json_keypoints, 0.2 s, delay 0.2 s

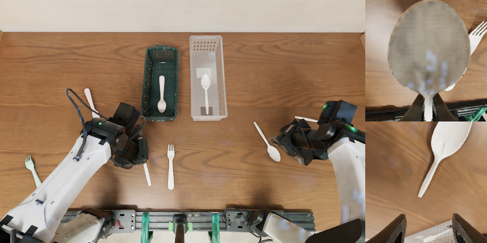R 276 -329 96, 26 21 -94, -68 73 -2, 46. L 198 124 86, -19 -26 -95, 20 -95 22, 9. Camera 147 -6 750, 27 0 -96, 0 -100 0
{"right": {"points": [245.5, -354.5, 208.9, 298.8, -353.0, 96.5, 254.1, -304.7, 95.2]}, "left": {"points": [221.1, 154.7, 199.9, 201.1, 109.8, 89.5, 195.4, 137.4, 83.1]}}

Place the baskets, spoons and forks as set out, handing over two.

{"right": {"points": [243.1, -357.1, 205.4, 293.9, -354.0, 91.9, 250.9, -304.0, 93.2]}, "left": {"points": [224.2, 170.7, 163.3, 187.2, 154.4, 49.9, 186.4, 174.3, 49.1]}}
